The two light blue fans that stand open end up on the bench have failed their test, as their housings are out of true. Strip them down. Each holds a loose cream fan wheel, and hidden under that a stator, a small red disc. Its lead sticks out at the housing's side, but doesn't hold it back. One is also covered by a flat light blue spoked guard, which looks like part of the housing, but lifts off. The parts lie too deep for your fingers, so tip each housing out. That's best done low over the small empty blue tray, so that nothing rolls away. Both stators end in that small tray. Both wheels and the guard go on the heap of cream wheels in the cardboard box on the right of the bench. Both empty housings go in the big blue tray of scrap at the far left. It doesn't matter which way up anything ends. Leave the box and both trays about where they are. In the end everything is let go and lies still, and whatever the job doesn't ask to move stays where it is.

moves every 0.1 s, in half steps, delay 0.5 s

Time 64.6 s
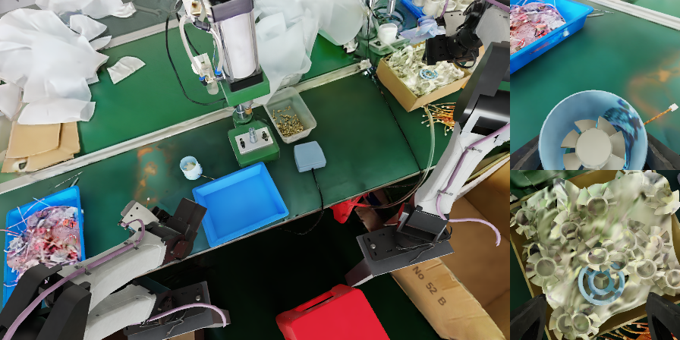C563 R613663414497586551600503501066 L403681309421544543549501587051

hold
hold
L509500505494506505500
L520500510486514511500
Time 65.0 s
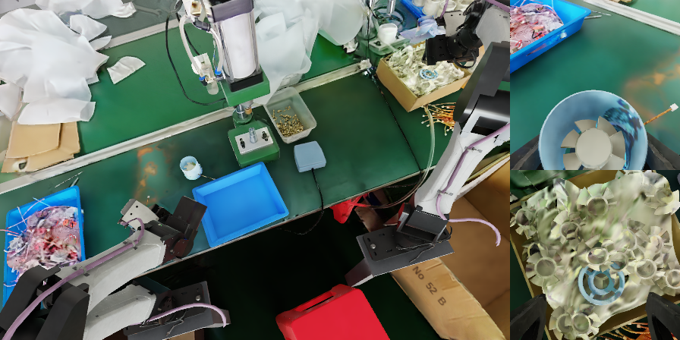C563 R613663414497586551600503501066 L404681310422544544549499587051

L544500521468530524500
L562502529452544536500
L575500535441556545500
L579498536435560552500
L580498534429564556500
L582502535426566559500
L580504532424568561500
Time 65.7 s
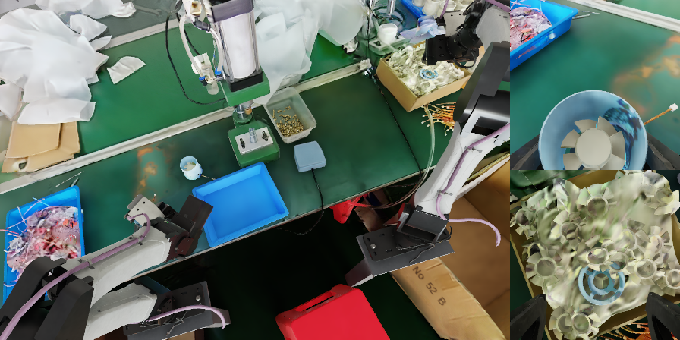C563 R613663414497586551600503501066 L409680313424544548556507582051

L582510533422568560500
L582512533420570560500
L582514533420570560500
L574518526422570560500
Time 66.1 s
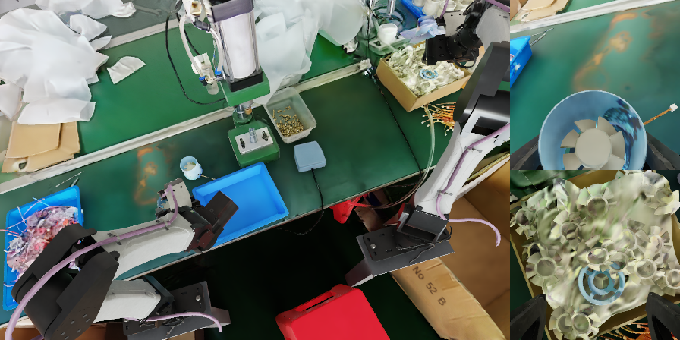C563 R613663414497586551600503501066 L424680322432544559573540555051

L565522521422570560500
L545526511426568561500
L534528506427566562500
L519530499432564561500
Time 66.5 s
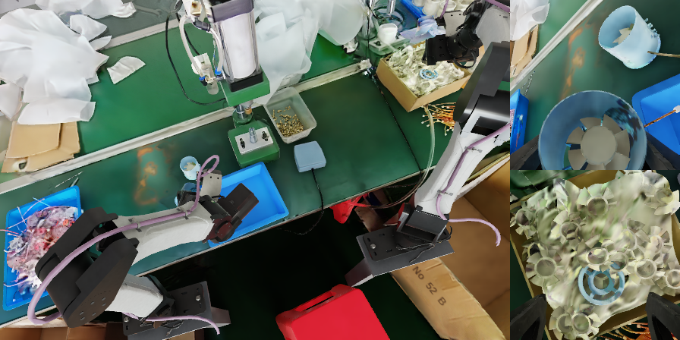C563 R613663414497586551600503501066 L440680329440548565570571512051

L511530497434562560500
L506526495440560555500
L506524495445556553500
L505520497450552548500
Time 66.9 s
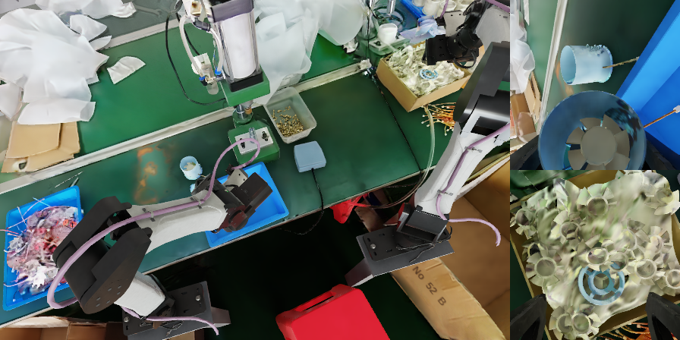C563 R613663414497586551600503501066 L451682334448555565545583467051

L505518497455548545500
L502514499458546542500
L502512499461544541500
L502510499463542541500
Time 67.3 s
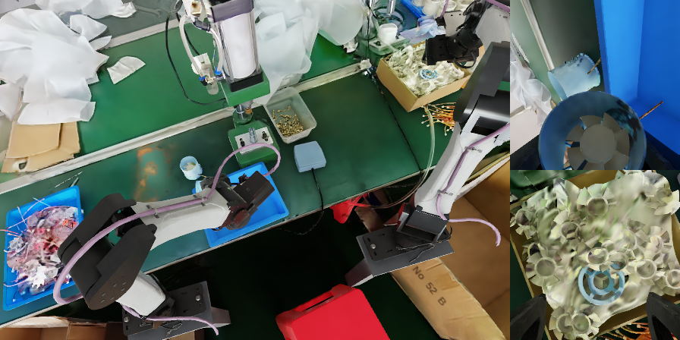C563 R613663414497586551600503501066 L453686333450559563509576435051

L502510499463540539500
L502508501465540540500
L500508500465540540500
L501508498467540540500
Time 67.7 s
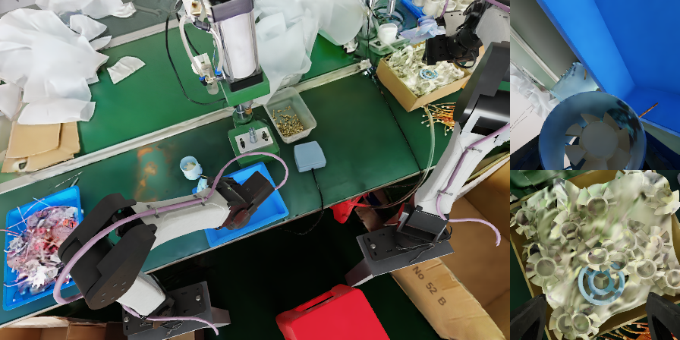C563 R613663414497586551600503501066 L454687332452561562478560423051

L501506498467538540500
L501502498474534540500
L498498499479532542500
L498492501490526541500
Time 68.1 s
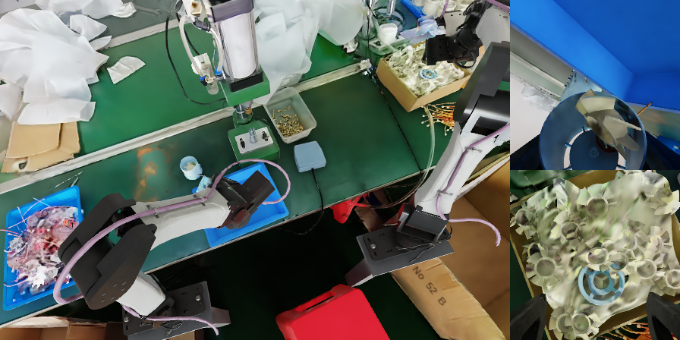C563 R613663414497586551600503501066 L454688331452562562454542422051

L498488501498520541500
L496488501504514537500
L492488500507510533500
L492488500507506527500
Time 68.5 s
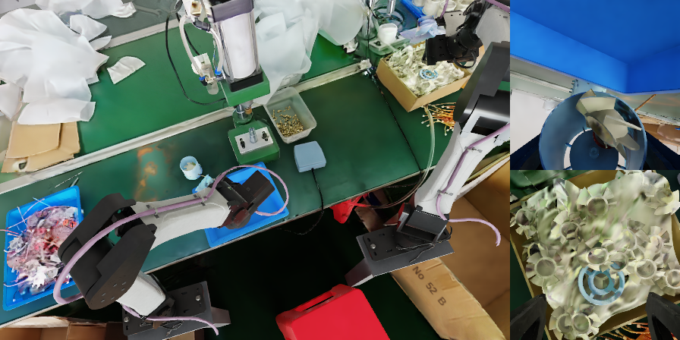C563 R613663414497586551600503501066 L453688331452562562436523427051

L492492500506504523500
L492498498503502518500
L494502498500502513500
L494502498501502511500
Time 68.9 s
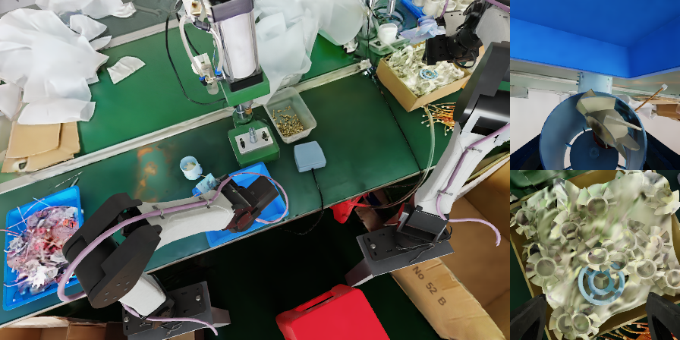C563 R613663414497586551600503501066 L454686331449556566427513433051

L496504499500500508500
L496504499500500508500
L496506499498500506500
hold
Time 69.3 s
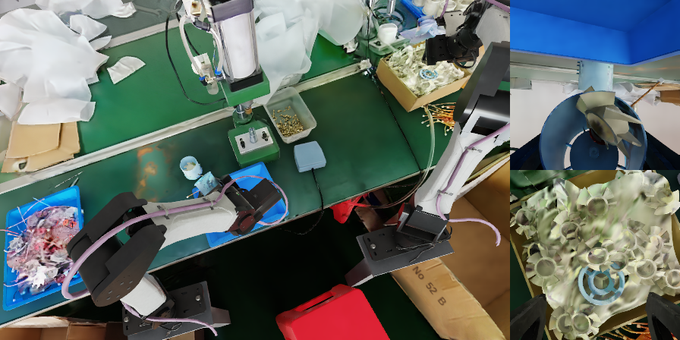C563 R613663414497586551600503501066 L453684331446549569425509435051

hold
hold
hold
hold
